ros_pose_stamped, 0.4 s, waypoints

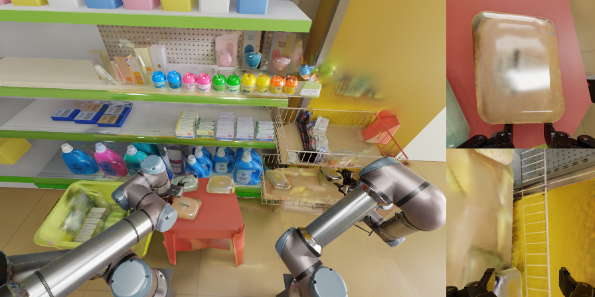R 625 -677 318, 83 25 -50, 52 1 86, 78. L 299 280 477, 0 0 -100, -98 18 0, 40. Camera -124 36 1320, 69 1 -72, 3 -100 2
right_pose: {position: {x: 0.6252, y: -0.6772, z: 0.3182}, orientation: {x: 0.566, y: 0.656, z: 0.419, w: 0.270}}
right_gripper: {position: 0.0776}
left_pose: {position: {x: 0.2988, y: 0.2804, z: 0.4770}, orientation: {x: 0.639, y: -0.770, z: 0.001, w: 0.002}}
left_gripper: {position: 0.0404}

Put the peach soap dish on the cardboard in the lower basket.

right_pose: {position: {x: 0.5355, y: -0.5360, z: 0.3724}, orientation: {x: 0.475, y: 0.691, z: 0.508, w: 0.196}}
right_gripper: {position: 0.0780}
left_pose: {position: {x: 0.3029, y: 0.1821, z: 0.4777}, orientation: {x: 0.635, y: -0.773, z: 0.001, w: 0.001}}
left_gripper: {position: 0.0400}
